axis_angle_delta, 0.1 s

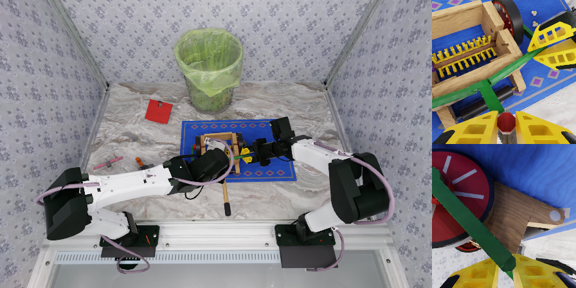R 277 -110 86, 14 74 -66, -90 -18 -40, 10. L 216 -15 145, 56 -41 -72, -40 -90 20, 12. Camera -112 -2 853, 50 0 -87, 0 -100 -1

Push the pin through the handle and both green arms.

right gripper: 0.0
left position: -0.4 -0.1 -0.1; rotation: 0.22 -0.69 0.69 0.1; gripper: 0.0
